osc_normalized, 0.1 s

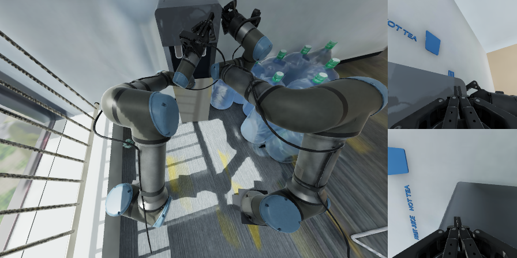R 828 -78 861, 82 55 19, 21 2 -98, 0. L 726 -31 868, 69 -45 56, -55 -84 1, 0. Camera 53 -8 1061, 48 7 -87, 7 -100 -4

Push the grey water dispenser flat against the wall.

[0.001, -0.007, -0.003, 0.000, 0.000, 0.000, 1.00, 0.000, 0.000, 0.000, 0.000, 0.000, 0.000, 1.00]
